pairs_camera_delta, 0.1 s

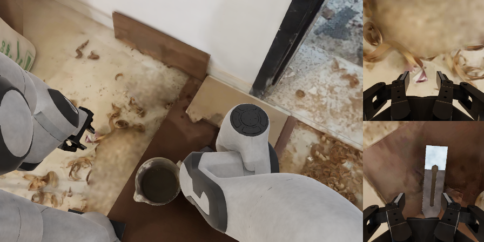R 124 112 872, 1 35 94, -85 50 -18, 60. L -292 52 964, 20 41 89, -39 87 -31, 45. Camera 946, 0 -35 -94

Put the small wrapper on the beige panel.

R: position x=+56 y=-15 z=-53 rotation rx=-0.1 ry=-3.8 rz=-8.6 grip=+25 | L: position x=-1 y=-2 z=+7 rotation rx=-0.5 ry=-0.2 rz=+1.0 grip=-40
